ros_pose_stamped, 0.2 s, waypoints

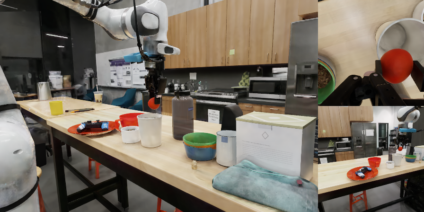R 487 -62 182, 1 8 -100, 53 84 7, 44. Camera -180 -481 282, 85 51 -15, 51 -86 -4
pose: {position: {x: 0.4871, y: -0.0621, z: 0.1818}, orientation: {x: -0.276, y: -0.960, z: -0.039, w: 0.004}}
gripper: {position: 0.0436}

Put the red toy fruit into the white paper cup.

pose: {position: {x: 0.4928, y: -0.0418, z: 0.1749}, orientation: {x: -0.268, y: -0.963, z: -0.015, w: 0.002}}
gripper: {position: 0.0038}
